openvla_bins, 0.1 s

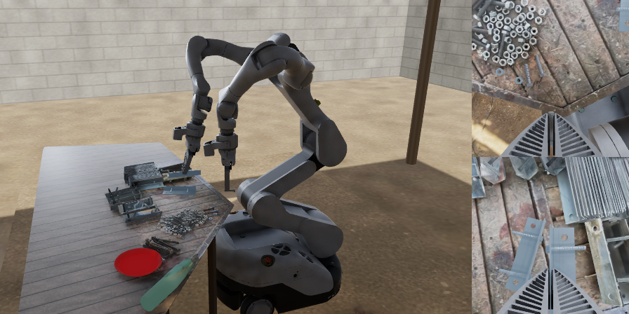R -240 67 2055, -25 93 27, -25 -34 91, 2. L -36 130 1851, 0 94 34, -1 -34 94, 6. Base. Camera 854, 0 -94 -34

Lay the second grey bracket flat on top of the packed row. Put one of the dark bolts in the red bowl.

112 122 130 126 125 128 0 128 128 128 128 128 128 0 128 128 128
